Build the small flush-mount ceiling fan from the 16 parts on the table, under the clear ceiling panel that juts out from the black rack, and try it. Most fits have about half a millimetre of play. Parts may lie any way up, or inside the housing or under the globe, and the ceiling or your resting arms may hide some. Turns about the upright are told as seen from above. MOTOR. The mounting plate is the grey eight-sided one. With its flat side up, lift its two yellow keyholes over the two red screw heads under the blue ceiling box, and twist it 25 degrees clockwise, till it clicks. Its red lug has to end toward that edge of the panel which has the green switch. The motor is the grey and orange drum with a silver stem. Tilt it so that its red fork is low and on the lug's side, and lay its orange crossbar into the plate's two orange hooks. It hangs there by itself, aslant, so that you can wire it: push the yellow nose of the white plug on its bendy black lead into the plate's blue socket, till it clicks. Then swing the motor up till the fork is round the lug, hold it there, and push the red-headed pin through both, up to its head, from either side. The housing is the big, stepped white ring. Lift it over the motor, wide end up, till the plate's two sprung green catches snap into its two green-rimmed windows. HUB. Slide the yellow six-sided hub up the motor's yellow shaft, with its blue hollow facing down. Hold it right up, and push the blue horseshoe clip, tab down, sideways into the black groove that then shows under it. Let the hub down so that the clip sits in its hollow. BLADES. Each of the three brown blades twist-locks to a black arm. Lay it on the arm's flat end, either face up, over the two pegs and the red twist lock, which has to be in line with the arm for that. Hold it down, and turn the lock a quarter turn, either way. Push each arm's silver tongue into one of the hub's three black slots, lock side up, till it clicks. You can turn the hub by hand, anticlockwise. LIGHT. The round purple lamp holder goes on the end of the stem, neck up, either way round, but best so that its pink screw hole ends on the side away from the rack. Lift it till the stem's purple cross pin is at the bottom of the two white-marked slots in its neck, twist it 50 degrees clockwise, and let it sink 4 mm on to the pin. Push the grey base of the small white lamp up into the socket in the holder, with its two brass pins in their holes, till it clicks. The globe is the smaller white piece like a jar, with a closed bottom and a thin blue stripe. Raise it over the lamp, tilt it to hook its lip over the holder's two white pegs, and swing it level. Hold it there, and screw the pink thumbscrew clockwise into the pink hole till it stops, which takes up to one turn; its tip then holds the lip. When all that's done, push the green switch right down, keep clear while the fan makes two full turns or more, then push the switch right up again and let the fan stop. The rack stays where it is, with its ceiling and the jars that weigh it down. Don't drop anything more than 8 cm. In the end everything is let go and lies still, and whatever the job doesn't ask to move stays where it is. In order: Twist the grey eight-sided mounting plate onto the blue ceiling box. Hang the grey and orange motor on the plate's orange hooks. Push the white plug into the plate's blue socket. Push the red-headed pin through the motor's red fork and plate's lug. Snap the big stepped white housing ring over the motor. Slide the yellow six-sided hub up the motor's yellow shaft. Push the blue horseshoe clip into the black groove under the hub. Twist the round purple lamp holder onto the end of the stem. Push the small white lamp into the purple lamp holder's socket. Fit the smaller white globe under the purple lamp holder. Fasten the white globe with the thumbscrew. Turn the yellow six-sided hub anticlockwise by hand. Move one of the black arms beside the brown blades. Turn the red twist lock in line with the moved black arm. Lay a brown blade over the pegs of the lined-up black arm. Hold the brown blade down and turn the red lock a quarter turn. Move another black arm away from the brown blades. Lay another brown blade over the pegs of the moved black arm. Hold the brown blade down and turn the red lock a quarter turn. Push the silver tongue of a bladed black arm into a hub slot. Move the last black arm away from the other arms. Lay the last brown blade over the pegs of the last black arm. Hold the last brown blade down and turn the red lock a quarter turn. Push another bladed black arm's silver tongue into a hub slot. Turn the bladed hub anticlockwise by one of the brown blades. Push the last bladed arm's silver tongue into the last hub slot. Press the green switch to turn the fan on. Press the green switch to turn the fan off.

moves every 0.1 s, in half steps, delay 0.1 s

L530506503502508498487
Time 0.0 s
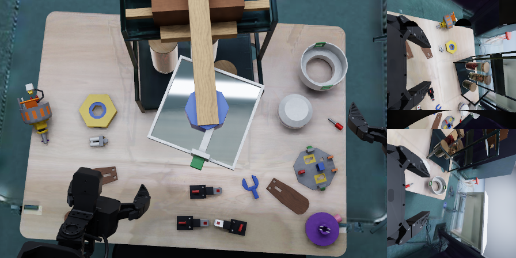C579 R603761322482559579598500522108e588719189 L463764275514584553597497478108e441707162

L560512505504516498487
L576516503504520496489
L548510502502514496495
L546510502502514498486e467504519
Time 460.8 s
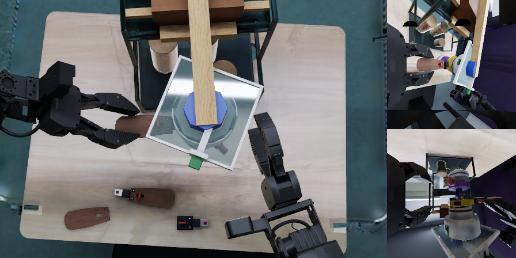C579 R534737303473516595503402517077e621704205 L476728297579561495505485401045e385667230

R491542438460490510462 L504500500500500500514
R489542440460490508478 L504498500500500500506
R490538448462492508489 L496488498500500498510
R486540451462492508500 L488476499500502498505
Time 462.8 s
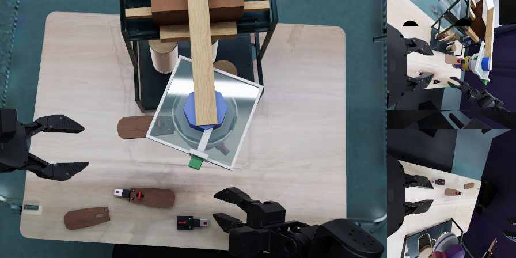C579 R516777260442578524504473596038e626700205 L450734286574567511517497401064e382640219

R481532475476494505500e487510521 L482558457500498502500
R479532475476494505500e485512523 L484558457500498500500
R479532475476494507500 L484558457500498500500
R479532473476494507500 L482558457500498502500
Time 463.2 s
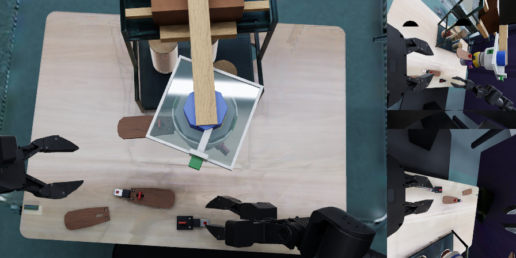C579 R511783253437578507501491600038e623702208 L445746278571569513518500402064e381643218

R489520486486498503500 L482558459
R496506500 L484558459
L484558459500498500500
L482558459
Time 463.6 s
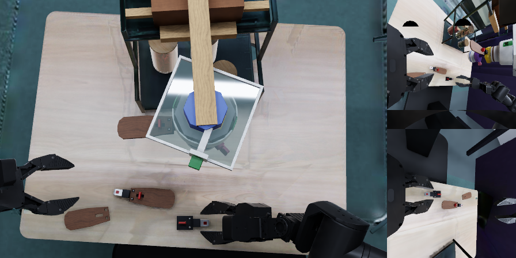C579 R509787250436577500499500600038e621704209 L440758271570570514519501402064e381648219

L482556457
L482558459
L480558459
L482558459
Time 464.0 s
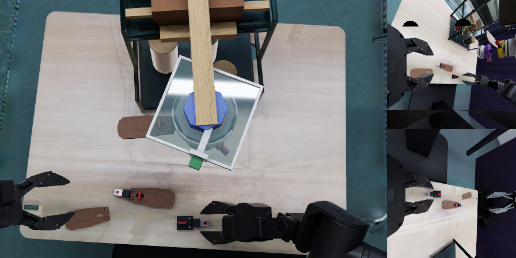C579 R509787251436577500500500600038e621704209 L435770263570570515519501402064e381656219

L482552463
L491532474498502498500
L493526480
L495524482
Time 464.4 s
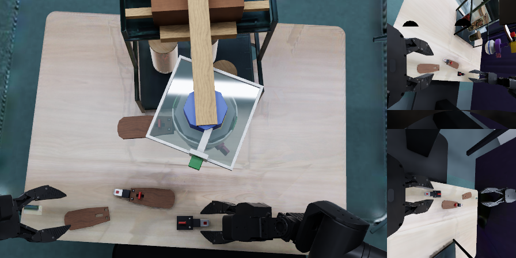C579 R509787251436577500500500600038e621704209 L431779258569571514519501402064e382664219

L495524480
L497520484
L499514486
L501510488
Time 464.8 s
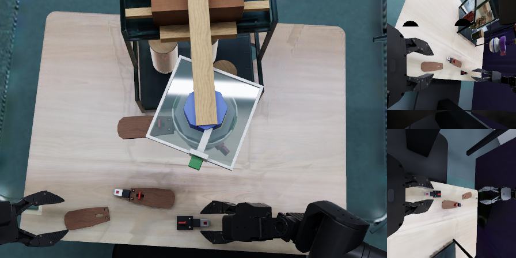C579 R509787251436577500500500600038e621704210 L429784255569571514519501402064e384669218

L502508490
L506506492
L506506492
L506504494
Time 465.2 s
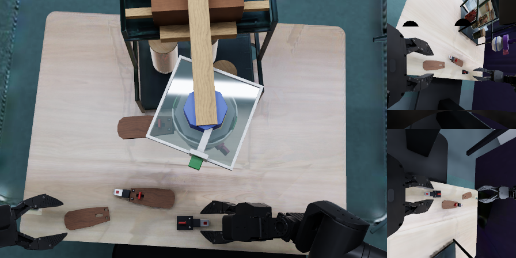C579 R509787251436577500500500600038e621704210 L428786253569571514519501402064e384671218

L506506492
L506504494
L508500494
L508496498
